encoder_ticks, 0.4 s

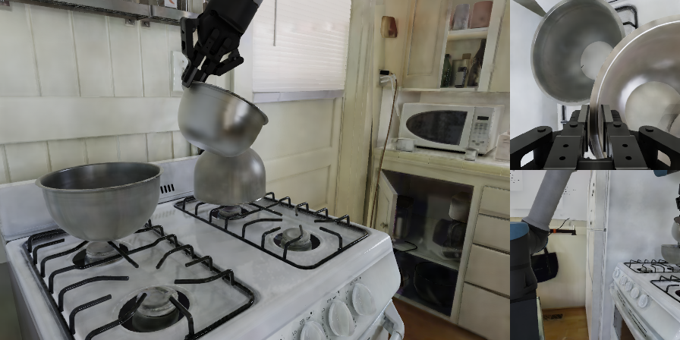R joints -205 -64 73 -117 -64 4, 769 -95 339, 44 28 -85, -32 -84 -44, 10. Camera 392 366 315, 47 -85 -23, -88 -48 0
-289,1319,2880,721,1322,2095,10

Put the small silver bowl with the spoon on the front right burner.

-317,1273,2944,715,1332,2064,0
